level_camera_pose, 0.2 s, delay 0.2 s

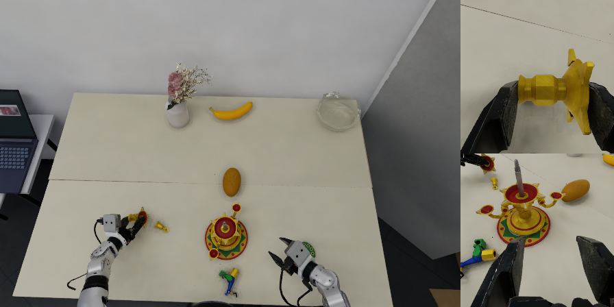R 119 952 186, -67 43 61, 67 0 74, 45. L -334 1053 300, 32 48 82, 92 -37 -15, 51. Camera 1107, -1 89 46, 100 2 0
R530738296433543561567500574045 L416763325532548582592463485051

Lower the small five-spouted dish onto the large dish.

R530738297433543561567500574045 L417762325533546582591462485011
